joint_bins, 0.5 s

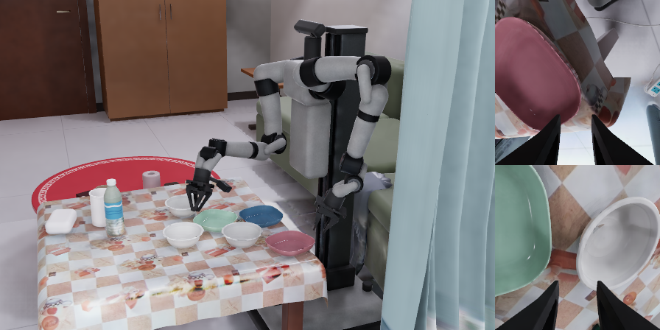R joints 14 -7 -27 -112 -99 -27 -81, 452 93 93, 31 29 -91, 61 67 42, 32. L joints -26 109 -93 -121 -50 6 8, 119 360 82, 35 -14 -93, -80 48 -37, 26. Camera 881 1759 873, -33 -88 -34, -94 35 0

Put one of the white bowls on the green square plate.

127 121 129 138 126 134 130 93 128 128 128 128 128 128 128 78
